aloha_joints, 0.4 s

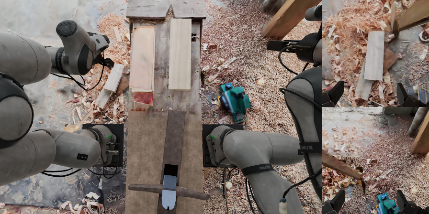R joints -2 -65 -9 -162 -6 127 -5, 350 -401 658, 50 -1 -87, -2 -100 0, 89. L joints -12 3 9 -157 1 159 8, 395 323 319, 0 1 -100, -21 -98 -1, 89. Camera 88 9 1175, 9 -1 -100, 0 -100 1
[-0.211, 0.053, 0.160, -2.734, 0.010, 2.776, 0.137, 1.00, -0.037, -1.134, -0.160, -2.834, -0.106, 2.222, -0.089, 1.00]

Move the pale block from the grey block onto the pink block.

[-0.122, 0.491, 0.043, -2.624, -0.123, 3.106, 0.267, 1.00, -0.037, -1.134, -0.160, -2.834, -0.106, 2.222, -0.089, 1.00]
